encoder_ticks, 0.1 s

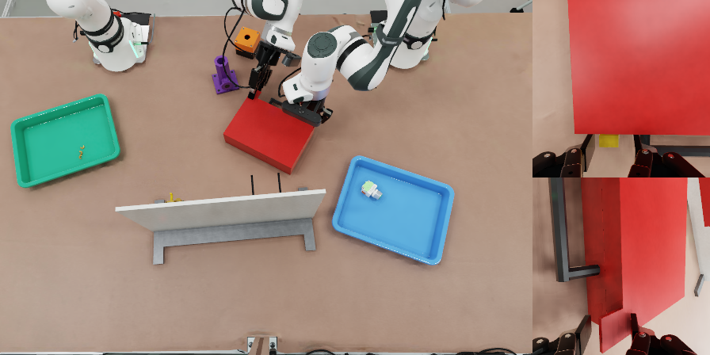R joints 96 36 -12 -109 -40 116 51, 203 -20 53, 65 -36 -67, 58 -32 74, 45. L joints -46 12 -6 -144 5 155 -27, 293 164 45, 0 0 -100, -49 -87 0, 44. Camera 850 35 1043, -33 -1 -94, 0 100 -1
3137,2453,1910,805,1590,3363,2634,45,1526,2187,1982,414,2103,3812,1744,44

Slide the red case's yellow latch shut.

3134,2454,1910,805,1590,3369,2630,45,1519,2189,1980,418,2103,3809,1737,44
